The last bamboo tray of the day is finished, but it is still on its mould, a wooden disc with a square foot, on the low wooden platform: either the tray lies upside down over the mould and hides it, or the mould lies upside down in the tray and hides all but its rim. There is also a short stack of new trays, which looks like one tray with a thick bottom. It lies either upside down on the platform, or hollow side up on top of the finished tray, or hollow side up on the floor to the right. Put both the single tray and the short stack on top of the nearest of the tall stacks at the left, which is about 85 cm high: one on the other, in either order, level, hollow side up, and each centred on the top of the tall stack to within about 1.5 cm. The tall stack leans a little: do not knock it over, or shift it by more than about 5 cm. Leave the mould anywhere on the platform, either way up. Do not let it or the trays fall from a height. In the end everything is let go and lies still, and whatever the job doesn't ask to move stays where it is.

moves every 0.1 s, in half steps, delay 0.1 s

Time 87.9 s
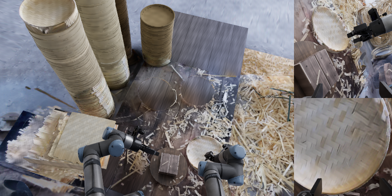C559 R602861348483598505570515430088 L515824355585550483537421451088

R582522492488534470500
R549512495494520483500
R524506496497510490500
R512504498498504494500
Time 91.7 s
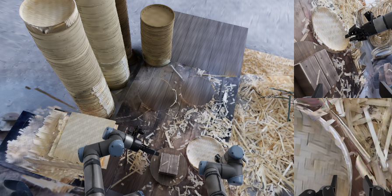C559 R617870345500600500557500418044 L515824355585550483537421451088

R501508502
R501508502
R501508502
R501508502
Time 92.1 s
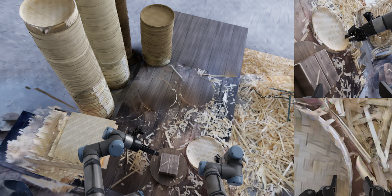C559 R617871345500600500557500418044 L515824355585550483537421451088

R500508500
R500508500
R502508499
R502508499
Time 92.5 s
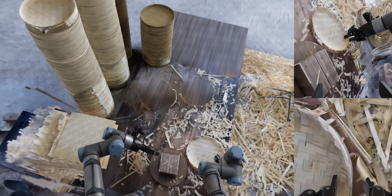C559 R617872345500600500557500418044 L515824355585550483537421451088

R500508500
R501508502
R501508502
R501508502
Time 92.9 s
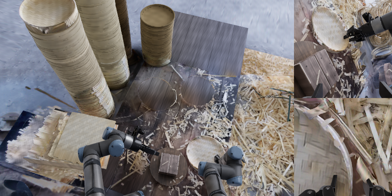C559 R617873345500600500557500418044 L515824355585550483537421451088

R500508500
R500508500
R500508500
R500508500
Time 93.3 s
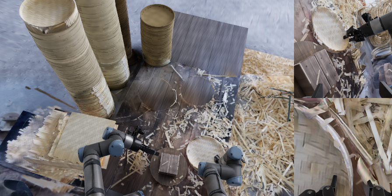C559 R617874345500600500557500418044 L515824355585550483537421451088

R501508502
R501508502
R501508502
R501508502
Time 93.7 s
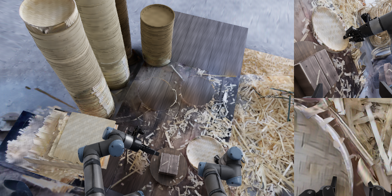C559 R617875345500600500557500418044 L515824355585550483537421451088

R502508499
R502508499
R502508499
R500508500
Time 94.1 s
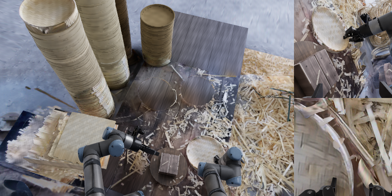C559 R617876345500600500557500418044 L515824355585550483537421451088

R500500500
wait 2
R499496498
R501494497
R501492497
R502490499
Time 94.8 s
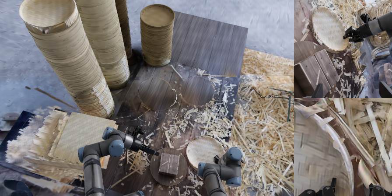C559 R617876345500600500557500418044 L515824355585550483537421451088

R503492501
R501492504
R501494504
R501494504
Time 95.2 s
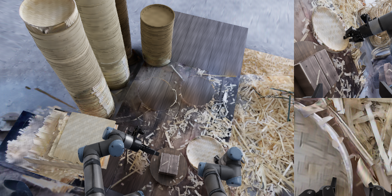C559 R617876345500600500557500418044 L515824355585550483537421451088

R501496502
hold
hold
hold
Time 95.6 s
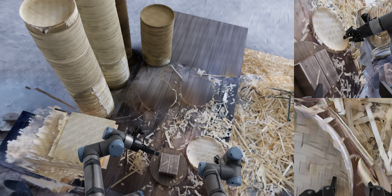C559 R617875345500600500557500418044 L515824355585550483537421451088

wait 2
R500498500500500500460
R500494500500500500460
R500496500500500500460
R500496500
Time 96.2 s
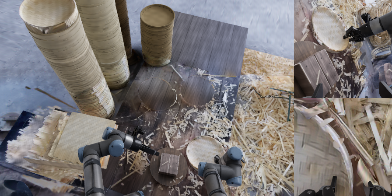C559 R617875345500600500557500418040 L515824355585550483537421451088

R500498500500500500464
R500498500500500500479
R500498500500500500491
R500500500500500500492
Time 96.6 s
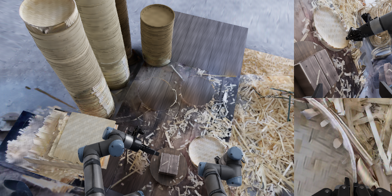C559 R617875345500600500557500418008 L515824355585550483537421451088

R500500500500500500493
R500500500500500500493
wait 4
R500454500
R500406500
R500362500
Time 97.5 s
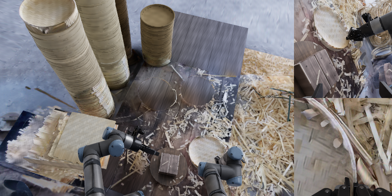C559 R617873345500600500557500418007 L515824355585550483537421451088

R499334498
R499318498
R499358498
R499354496
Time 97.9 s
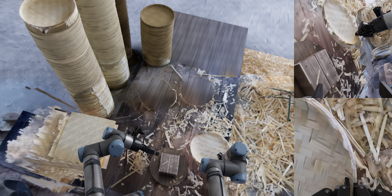C559 R617855346500600500557500418007 L515824355585550483537421451088

R499396498
R499428498
R499458498
R499480498
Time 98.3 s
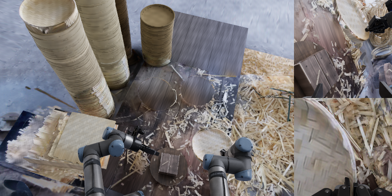C559 R617841345500600500557500418007 L515824355585550483537421451088

R500490500
R500496500
hold
hold
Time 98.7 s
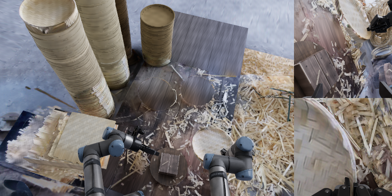C559 R617839345500600500557500418007 L515824355585550483537421451088

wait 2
R496496508
R486480528500502500493
R469456561500506500493
R445428596500510500493
R418398628498512501493
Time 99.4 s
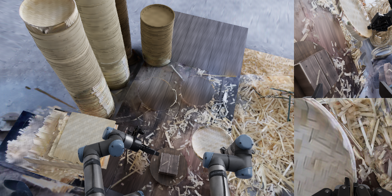C559 R615837348500600501556500417007 L515824355585550483537421451088

R389372654498516501493
R360348668498518501493
R383378631500516500493
R363368629500516500493
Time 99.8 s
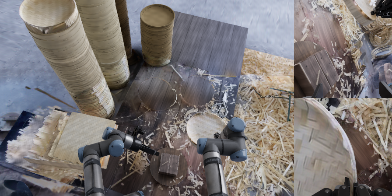C559 R604822366500600500551500414007 L515824355585550483537421451088

R346362622500518500493
R321346622500520500493
R354378594500516500493
R344376583500516500493
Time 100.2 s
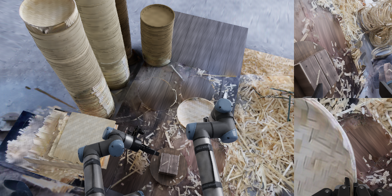C559 R586806381500600501545501411007 L515824355585550483537421451088

R342380569498516501493
R336378558498516501493
R342386545498516501493
R361402531500514500493
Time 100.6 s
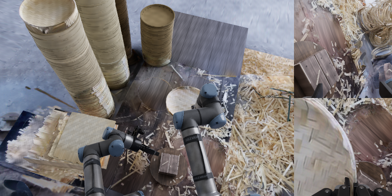C559 R567790390500600500539500408007 L515824355585550483537421451088

R395428520500510500493
R430454510499506498493
R460476505
R480490502
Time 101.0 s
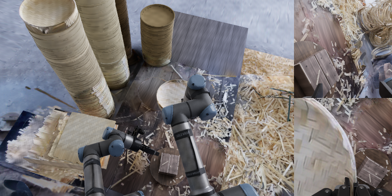C559 R553780393500600500534501406007 L515824355585550483537421451088

R490498501
R496500501
hold
hold
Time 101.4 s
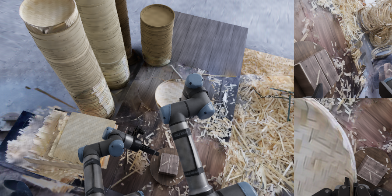C559 R551779393500600500534500406007 L515824355585550483537421451088

L501500502502502499500
L499500511508502499500
L497502524517502501500
L495504542530504501500
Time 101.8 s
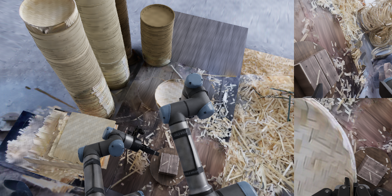C559 R551779394501600500534500406007 L515824355585550483537421450088

L492504558543506503500
L488502573556508503500
L486498587567510505500
L486492599578512506500
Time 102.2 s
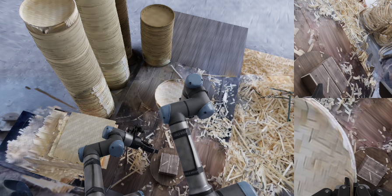C559 R551779394501600500534500406007 L514825361584553489536431437088

L486484610587514507500
L484474617595516509500
L484462619603518512500
L484448619608520515500
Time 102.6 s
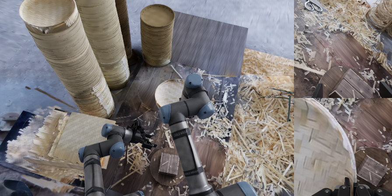C559 R551780394501600500534500406007 L512823374582557504533458416088

L486436616613522518500
L489422609616524519500
L491412602618524520500
L496402590619526524500
